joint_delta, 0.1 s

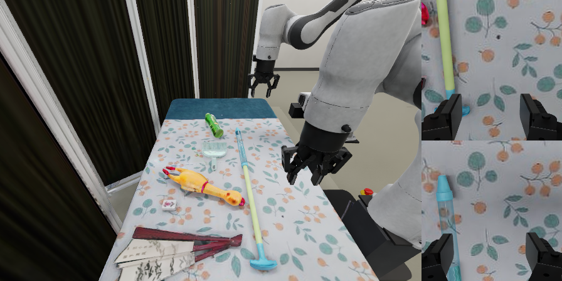R joints 2 -24 4 -152 2 128 49, 386 -211 234, 0 1 -100, -100 1 0, 58. L joints 2 -26 5 -154 3 127 51, 374 299 229, -1 0 -100, -100 1 1, 46. Camera 580 596 550, 4 -81 -59, -100 -5 0

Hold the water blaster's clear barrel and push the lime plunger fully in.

R507566514516501550514501 L507563516516501547516499
